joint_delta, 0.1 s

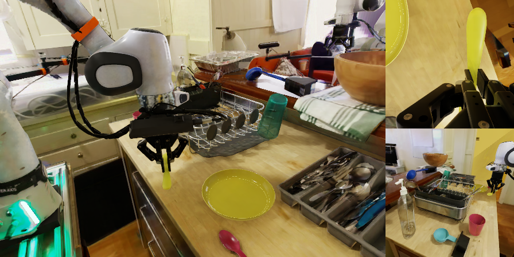R joints 3 -10 -28 -159 -9 150 -86, 352 -150 69, 0 0 -100, -93 38 0, 14. Camera 188 -645 427, 41 80 -43, 87 -48 -6

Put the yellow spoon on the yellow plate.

R509586483591578488460486
